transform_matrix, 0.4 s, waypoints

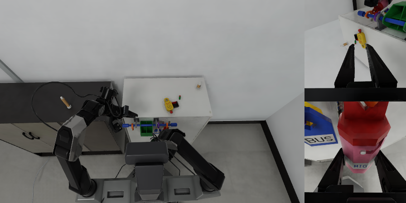R 296 -125 -134, 78 -21 -58, -18 -98 11, 48. L 303 65 181, 2 -81 -58, 13 58 -81, 21. Camera -81 -7 958, 52 -3 -86, -4 -100 1
right matrix: 0.594 -0.179 0.784 0.296 -0.015 -0.977 -0.211 -0.125 0.804 0.113 -0.583 -0.134; gripper: 0.048
left matrix: -0.991 0.132 0.021 0.303 0.059 0.578 -0.814 0.065 -0.120 -0.806 -0.580 0.181; gripper: 0.021

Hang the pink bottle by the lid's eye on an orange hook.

right matrix: 0.505 -0.183 0.844 0.307 0.013 -0.976 -0.219 -0.128 0.863 0.121 -0.490 -0.141; gripper: 0.003
left matrix: -0.991 0.132 0.021 0.303 0.060 0.578 -0.814 0.065 -0.120 -0.805 -0.580 0.181
